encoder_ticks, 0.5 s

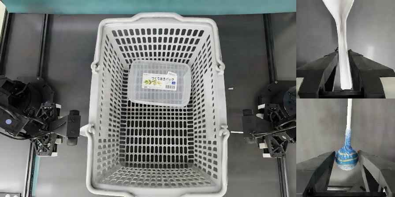R joints 39 -33 64 -6 52 42, -93 -327 66, -1 15 -99, 100 0 -1, 24. L joints -34 -23 56 4 52 -39, -105 297 71, -1 -10 -100, -100 -4 1, 11. Camera -161 -7 795, 24 4 -97, 3 -100 -3
2487,1671,2777,1981,2639,2525,24,1657,1782,2690,2090,2645,1609,11

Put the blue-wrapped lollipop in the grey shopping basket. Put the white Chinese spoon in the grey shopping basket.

2611,1515,2593,1912,2946,2613,0,1584,1626,2487,2132,2971,1554,0
